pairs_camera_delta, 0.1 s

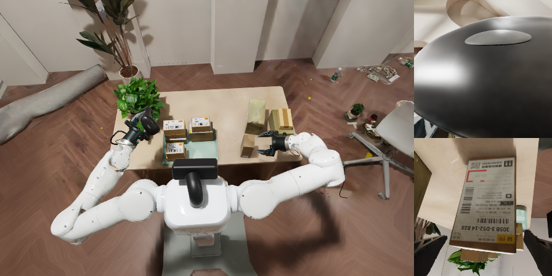R 293 28 1253, -76 1 65, -29 89 -36, 81. L -299 -107 1113, 46 -81 37, 55 59 59, 50. Camera 1256, -2 -49 -87

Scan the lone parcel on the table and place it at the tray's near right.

R: position x=-10 y=+3 z=+8 rotation rx=-0.1 ry=+0.0 rz=-0.3 grip=+1 | L: position x=+0 y=+0 z=+0 grip=-46
